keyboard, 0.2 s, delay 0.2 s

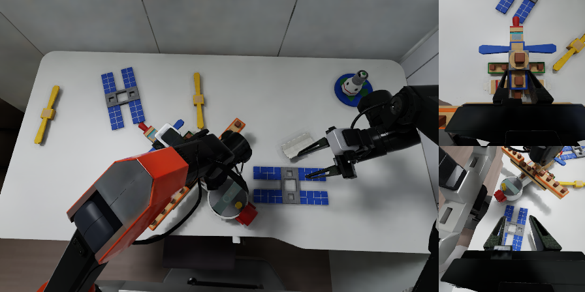R 193 536 137, -79 59 -18, -20 3 98, 45. L -113 621 191, -54 71 45, 65 1 76, 31. Camera 690, 0 95 32, 100 0 0

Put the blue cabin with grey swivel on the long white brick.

R> x1 L> f1 z13
